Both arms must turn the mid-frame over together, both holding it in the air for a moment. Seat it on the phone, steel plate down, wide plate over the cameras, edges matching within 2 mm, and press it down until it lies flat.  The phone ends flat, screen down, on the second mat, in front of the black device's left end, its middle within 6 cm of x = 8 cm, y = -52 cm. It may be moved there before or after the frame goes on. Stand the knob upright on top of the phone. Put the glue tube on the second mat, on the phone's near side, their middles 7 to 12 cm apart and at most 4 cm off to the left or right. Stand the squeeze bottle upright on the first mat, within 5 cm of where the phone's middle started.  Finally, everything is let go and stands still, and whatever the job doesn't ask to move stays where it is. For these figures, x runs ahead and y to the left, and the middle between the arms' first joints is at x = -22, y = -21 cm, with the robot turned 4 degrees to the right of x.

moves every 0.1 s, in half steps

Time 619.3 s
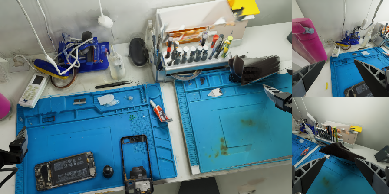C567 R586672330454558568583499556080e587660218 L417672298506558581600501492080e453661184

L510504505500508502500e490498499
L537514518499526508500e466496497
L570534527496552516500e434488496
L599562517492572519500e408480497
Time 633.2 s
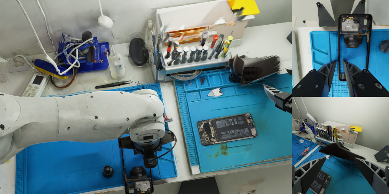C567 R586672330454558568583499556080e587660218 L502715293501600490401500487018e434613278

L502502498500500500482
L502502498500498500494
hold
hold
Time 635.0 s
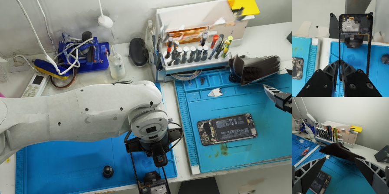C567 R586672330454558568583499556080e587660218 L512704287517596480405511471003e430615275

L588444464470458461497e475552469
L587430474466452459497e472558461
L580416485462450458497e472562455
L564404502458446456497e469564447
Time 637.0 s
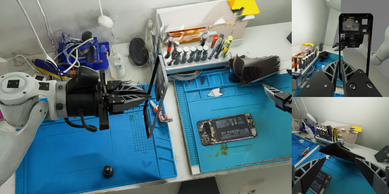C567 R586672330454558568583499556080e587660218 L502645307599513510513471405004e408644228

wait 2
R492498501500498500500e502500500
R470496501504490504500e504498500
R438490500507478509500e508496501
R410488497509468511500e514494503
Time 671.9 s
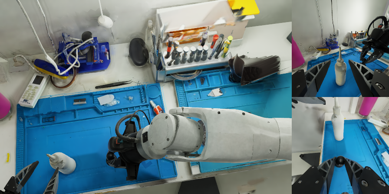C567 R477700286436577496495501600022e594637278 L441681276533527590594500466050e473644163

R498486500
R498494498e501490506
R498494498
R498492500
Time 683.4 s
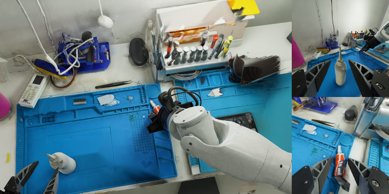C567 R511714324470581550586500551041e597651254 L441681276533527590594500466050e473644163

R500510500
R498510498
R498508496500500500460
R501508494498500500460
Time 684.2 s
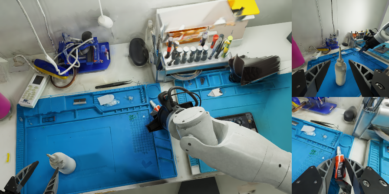C567 R511714325470580552586500550025e597651254 L441681276533527590594500466050e473644163

R501498492
R501488492
R499476494
R498466500
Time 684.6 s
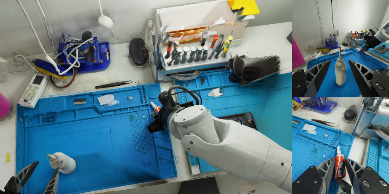C567 R512712323470582550586500551025e598650255 L441681276533527590594500466050e473644163

R496460502
R496470502
R494482501e507490513
R496490502e505490513
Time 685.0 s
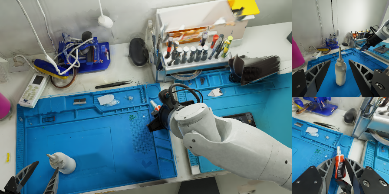C567 R512709323470582549586500551025e599649255 L441681276533527590594500466050e473644163

R497488506
R496488504
R494490501
R496494502
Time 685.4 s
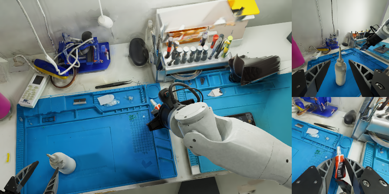C567 R511708323470581550586500551025e599648256 L441681276533527590594500466050e473644163

R498496502
hold
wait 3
Re500500498
R500498502502502504490e503502492
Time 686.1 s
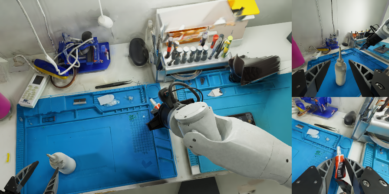C567 R511708324470581550586500551025e599648256 L441681276533527590594500466050e473644163

R499496506503502508490e505502484
R501498506503500512490e508504477
R505494509502502516490e511504469
R509494509504502516490e514502463
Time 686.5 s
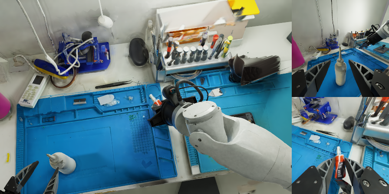C567 R511705326462576553586508551025e601649251 L441681276533527590594500466050e473644163

R513492509506500517490e516502459
R519490510508498519490e516500453
R527488509508496517490e519496450
R534490503511494513490e521494446
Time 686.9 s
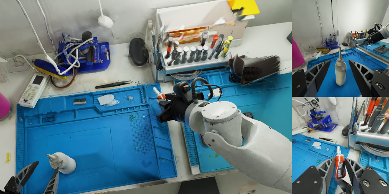C567 R514701330451565558583515554025e604649243 L441681276533527590594500466050e473644163

R540488500513492511490e521490444
R545492488511488509490e524486442
R552494481512484503490e524480442
R555500471512480499490e524476442
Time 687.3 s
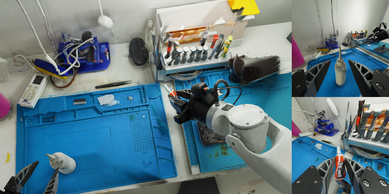C567 R522696329441555559576513564025e608646232 L441681276533527590594500466050e473644163

R558504461511476495490e524474442
R561512450509472489490e521470444
R564516440507470487490e521466448
R567522430502468482490e521462452
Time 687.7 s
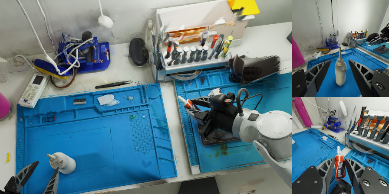C567 R534696320433555549561503579025e613640222 L441681276533527590594500466050e473644163

R570528422498468480490e520462456
R570530420496468478490e518462460
R570532416492468475490e515462465
R570530418490468475490e515462469
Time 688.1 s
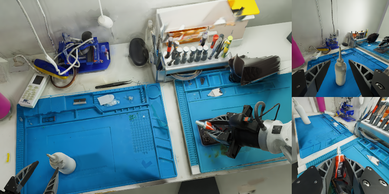C567 R548701305433567532540497592025e616633214 L441681276533527590594500466050e473644163

R570526420490470477490e513464473
R569524428490474479490e510466477
R562520436490480481490e510470481
R553516447490484483490e507476487
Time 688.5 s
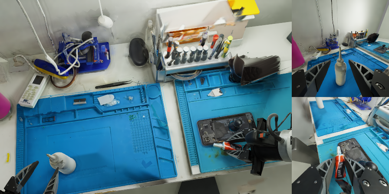C567 R560705292439578516523498597025e618627211 L441681276533527590594500466050e473644163

R540512458491486487490e505482490
R524506476495492491490e503490494
R511504489e502494498
R505502494
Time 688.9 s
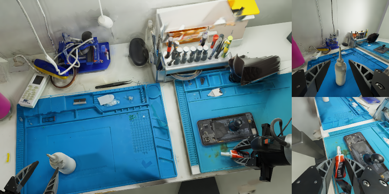C567 R564706288442581511519500598025e618625210 L441681276533527590594500466050e473644163

R504502496
R504502498
R504502498
R504500498
hold
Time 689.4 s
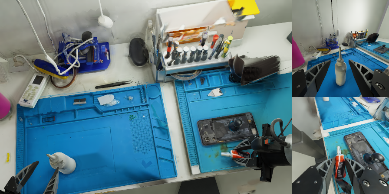C567 R564706288442581511519500598025e619625210 L441681276533527590594500466050e473644163

hold
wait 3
R500510500
R500520500
R504522502
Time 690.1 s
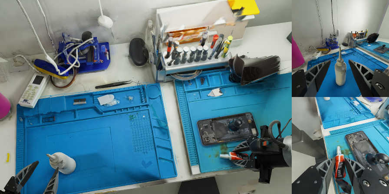C567 R564708287442581510518500598025e618625210 L441681276533527590594500466050e473644163

R506518505
R504512504
R504510504
R506508503500502500516
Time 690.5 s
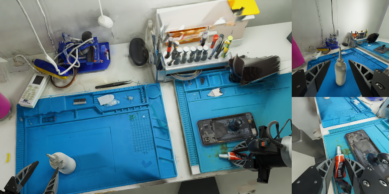C567 R563710288442581511518500598025e618626211 L441681276533527590594500466050e473644163

R506508501500502500516
R506506501500502500513
R504504500
R506504501
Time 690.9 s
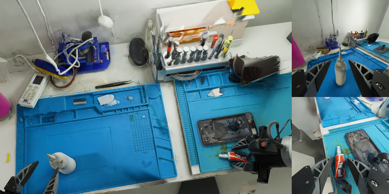C567 R564710288442581511518500598039e618626211 L441681276533527590594500466050e473644163

R506504501
R504502500
R504490500
R506478499
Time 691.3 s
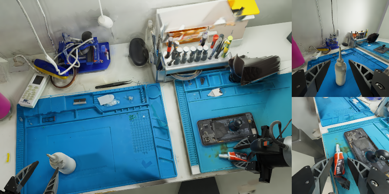C567 R565709288442581512519500598039e618626210 L441681276533527590594500466050e473644163

R502476496
R498474496
R498470496
R500468496
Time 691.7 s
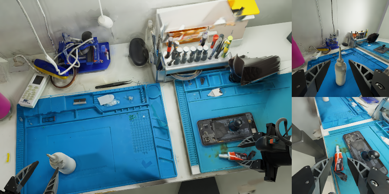C567 R567704288442581512519500598039e619624208 L441681276533527590594500466050e473644163

R501470494
R501470494
R496480496
R494492497
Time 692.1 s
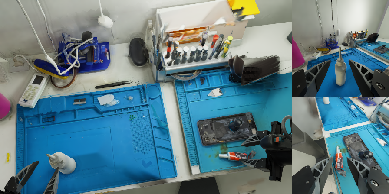C567 R568700288442581512519500598039e619623207 L441681276533527590594500466050e473644163

R494496497
R494496497
R494496497
R496498498
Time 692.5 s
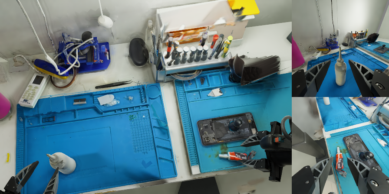C567 R567699288442581511519500598039e619623207 L441681276533527590594500466050e473644163

hold
hold
hold
hold
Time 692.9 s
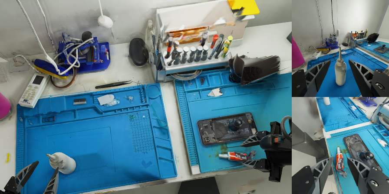C567 R567699287442581511519500598039e618623207 L441681276533527590594500466050e473644163

hold
hold
hold
hold
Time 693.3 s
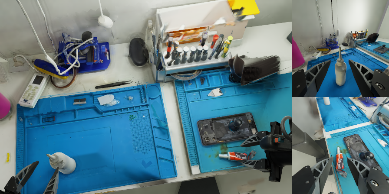C567 R567699287442581511519500598039e618623207 L441681276533527590594500466050e473644163

hold
hold
hold
hold
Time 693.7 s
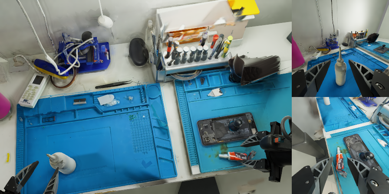C567 R567699287442581511519500598039e618623207 L441681276533527590594500466050e473644163

done
